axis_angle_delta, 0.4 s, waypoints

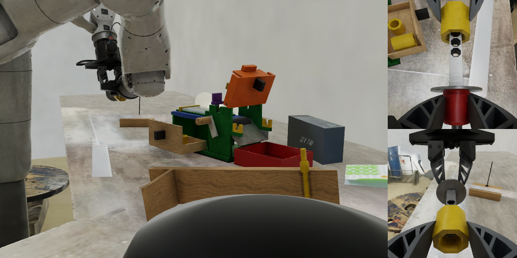R 299 101 164, -3 96 -28, 100 3 -1, 34. L 296 212 163, 2 -51 -86, -100 -3 0, 26. Camera 49 -1060 294, 37 91 -19, 93 -37 0

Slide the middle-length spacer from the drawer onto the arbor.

right position: 0.0 1.4 -0.1; rotation: 0.91 0.01 -0.42 0.1; gripper: 2.0
left position: 0.0 0.0 0.0; gripper: 1.2
